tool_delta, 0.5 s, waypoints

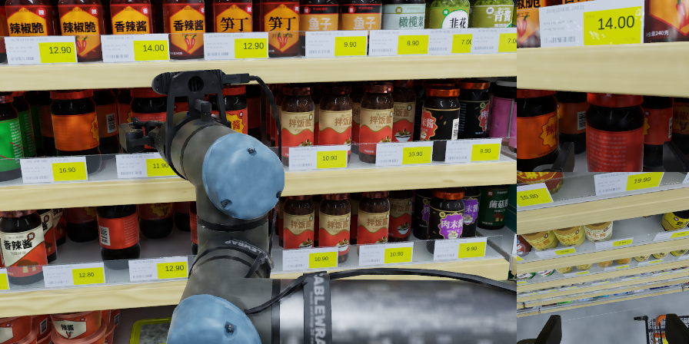R 996 359 733, 0 87 49, 100 2 -2, 88. L -143 150 761, -41 -2 91, 91 -1 41, 76. Camera 236, 0 29 96, 100 1 0

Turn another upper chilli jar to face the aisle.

L499500557500500500501
